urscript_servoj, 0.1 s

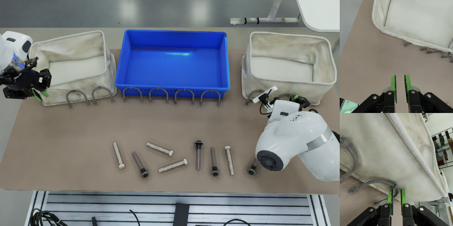R joints 13 -11 4 -158 -113 131 84, 495 -397 73, 80 -47 -38, 8 -55 83, 16. L joints -20 -31 19 -143 12 124 -38, 438 412 188, 20 1 -98, 48 -87 9, 17. Camera -1 0 853, 49 3 -87, 2 -100 -2
servoj([0.2202, -0.1917, 0.0733, -2.7628, -1.9649, 2.2898, 1.4660]) # right
rq_move(207) # right
servoj([-0.3529, -0.5481, 0.3293, -2.5042, 0.2058, 2.1650, -0.6675]) # left
rq_move(204) # left

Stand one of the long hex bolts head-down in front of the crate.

servoj([0.2222, -0.1981, 0.0755, -2.7671, -1.9573, 2.2890, 1.4614]) # right
rq_move(205) # right
rq_move(201) # left
